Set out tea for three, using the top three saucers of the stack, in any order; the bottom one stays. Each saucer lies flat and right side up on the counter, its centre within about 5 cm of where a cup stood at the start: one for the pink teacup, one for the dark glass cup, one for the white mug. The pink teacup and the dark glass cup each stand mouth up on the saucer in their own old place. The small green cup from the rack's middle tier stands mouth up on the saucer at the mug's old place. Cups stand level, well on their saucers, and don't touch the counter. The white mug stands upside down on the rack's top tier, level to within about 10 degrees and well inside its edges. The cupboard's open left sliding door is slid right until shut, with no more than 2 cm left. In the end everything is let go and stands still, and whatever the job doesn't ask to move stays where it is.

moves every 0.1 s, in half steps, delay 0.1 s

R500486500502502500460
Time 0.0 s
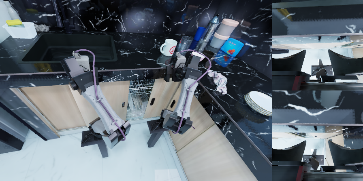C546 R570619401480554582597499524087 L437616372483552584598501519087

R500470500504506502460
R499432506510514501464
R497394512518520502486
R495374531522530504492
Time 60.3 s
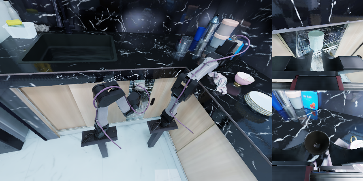C546 R657589420577519561562499422077 L519649406518484597598502482033

R501528494
R501526494
R500520496
R500518496
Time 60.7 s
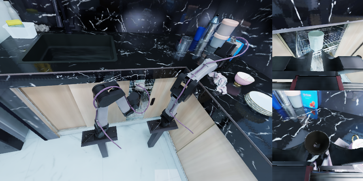C546 R658591420577519561562499422077 L519649406518484597598502482033

R500514496
R500516496
R500516496498502502514
R502516496498502502511
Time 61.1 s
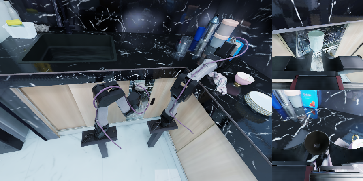C546 R657591420577519561562499422077 L519649406518484597598502482033

R502512498498502502508
R504518500
R506522501
R504518502
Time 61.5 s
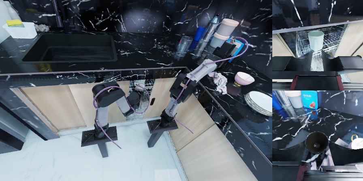C546 R657591419577519561562499422086 L519649406518484597598502482033

R504510502
R504506502
R504506502
R504506502
R502506502
R504506502
R504506502
R502506502
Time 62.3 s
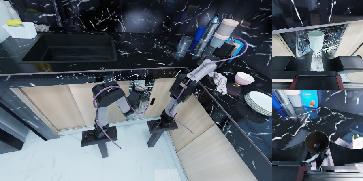C546 R657592419577519561562499422086 L519649406518484597598502482033

hold
hold
hold
R487494491
R476490482
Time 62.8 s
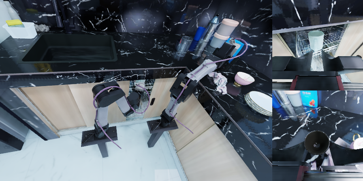C546 R657593419577521560562499421086 L519649406518484597598502482033

R455478466
R435462450506500495500
R437456452507500491500
R445456451512504495500
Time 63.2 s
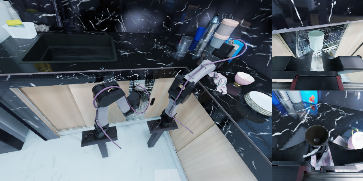C546 R652592415577523560562499421086 L519649406518484597598502482033

R455474450512508503500
R471490446521518512460
R481490442530524515460
R486488439538530517460
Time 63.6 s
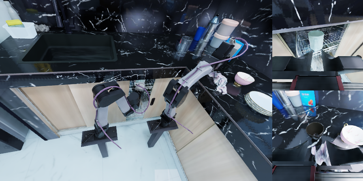C546 R645588407580520557557505418059 L519649406518484597598502482033

R488488439540532518467
R488488441542532518475
R490490441542532518491
R490490441544532518500
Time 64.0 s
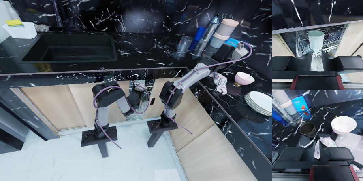C546 R645587398587519546541524412015 L519649406518484597598502482033

R490490441544532518500
R491490443544532518500
R489488443544532518500
R489486443546532516500
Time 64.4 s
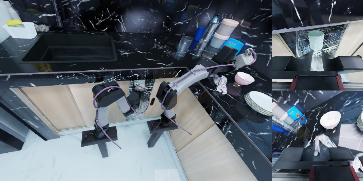C546 R644587388592521533521545413015 L519649406518484597598502482033

R489478443545532514500
R485470443545532512500
R483462443547530508500
R483454445547530506500
